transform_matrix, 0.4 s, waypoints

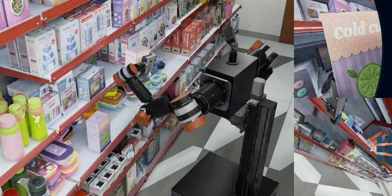R 566 -491 -278, 69 14 -71, -15 99 5, 141, tips -102 -34 150, -164 -200 127, -135 -219 125, -105 -237 123. L 630 217 134, 99 11 2, 11 -96 24, 111, tips -102 39 147, -139 177 140, -106 188 141, -73 196 139. Base. Head 30 30. Camera -816 1919 1256, 53 -67 -52, -79 -62 0
right matrix: -0.708 -0.149 0.690 0.566 -0.074 0.988 0.137 -0.491 -0.702 0.046 -0.711 -0.278; gripper: 0.141; thumb: -0.102 -0.034 0.150; index: -0.164 -0.200 0.127; middle: -0.135 -0.219 0.125; ring: -0.105 -0.237 0.123
left matrix: -0.049 0.105 0.993 0.630 0.239 -0.964 0.114 0.217 0.970 0.243 0.022 0.134; gripper: 0.111; thumb: -0.102 0.039 0.147; index: -0.139 0.177 0.140; middle: -0.106 0.188 0.141; ring: -0.073 0.196 0.139
base: 0.000 0.000 0.000
head: 0.524 0.524

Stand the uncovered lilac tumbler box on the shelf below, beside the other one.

right gripper: 0.142
left matrix: -0.049 0.105 0.993 0.611 0.239 -0.964 0.114 0.211 0.970 0.243 0.022 0.125; gripper: 0.106; thumb: -0.102 0.040 0.146; index: -0.140 0.179 0.140; middle: -0.107 0.190 0.140
base: 0.000 0.000 -0.001
head: 0.509 0.524
